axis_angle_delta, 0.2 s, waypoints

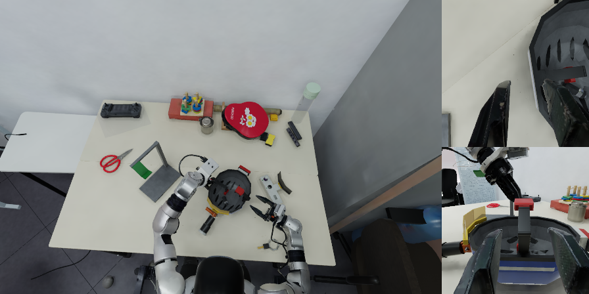R 324 -117 147, 45 88 15, 89 -46 1, 43. L 421 72 143, 47 -37 -80, -65 -76 -3, 30. Camera 46 19 1061, 49 2 -87, 7 -100 2

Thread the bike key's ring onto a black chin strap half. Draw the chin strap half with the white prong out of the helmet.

right position: -0.7 -1.1 -0.5; rotation: -0.85 0.50 0.15 6.6; gripper: 4.4
left position: -0.1 -1.5 -1.1; rotation: -0.11 0.24 0.96 6.9; gripper: 3.0
